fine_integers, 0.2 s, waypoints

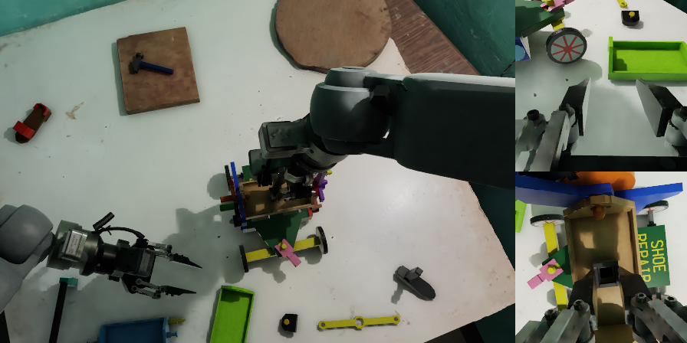R 424 122 138, -7 25 -97, 97 25 0, 22. L 278 262 54, -10 -86 -50, -99 12 -1, 43. Camera 183 140 922, 33 2 -94, 6 -100 0
42386,12155,13759,-17867,-23185,-2331,2181,27760,26246,5428,14729,-16635,8535,4347

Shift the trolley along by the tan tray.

42948,11781,14536,-18617,-22617,-2403,0,27805,26284,5383,14693,-16644,8495,4410
